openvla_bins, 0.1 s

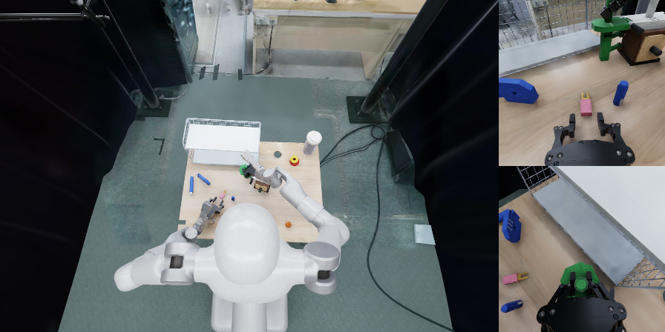R -20 13 1387, -51 -18 84, 68 -69 26, 17. L -175 197 1423, 43 -60 67, 88 43 -18, 37. Camera 1415, -1 -38 -92

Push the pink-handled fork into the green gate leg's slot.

128 128 128 128 128 128 0 130 125 131 128 128 128 129
